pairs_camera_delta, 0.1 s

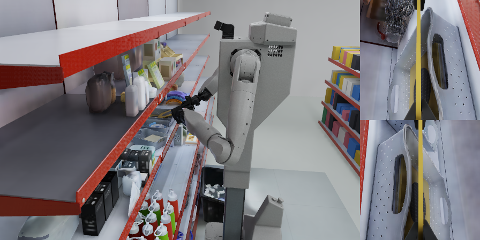R 0 -82 2146, -78 43 -45, -36 -90 -22, 4. L -36 -39 2029, -36 -8 93, 36 91 22, 4. Camera 1073, 0 -94 -34

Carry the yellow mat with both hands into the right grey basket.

R: position x=+0 y=+8 z=+3 rotation rx=-0.4 ry=+0.7 rz=-0.7 grip=+23 | L: position x=-1 y=+7 z=+3 rotation rx=-0.4 ry=+0.2 rz=-0.8 grip=+23
